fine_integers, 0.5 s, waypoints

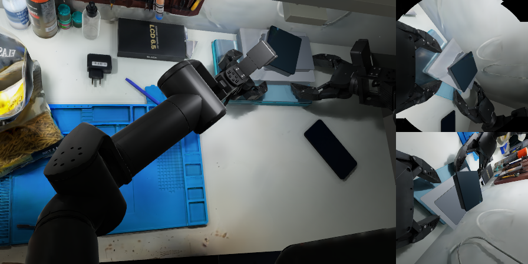R 560 -344 44, 44 55 -71, 79 -61 2, 97. L 551 -205 45, 51 -64 -58, -79 -62 -1, 89. Camera 147 206 863, 26 -29 -92, -5 -96 29
55996,-34384,4376,-23692,-11722,-9801,9700,55130,-20465,4538,22320,-10863,11621,8866

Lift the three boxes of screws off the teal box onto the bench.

55582,-33434,6687,-23480,-11798,-9772,8932,54652,-21134,7075,22194,-11003,11584,7995
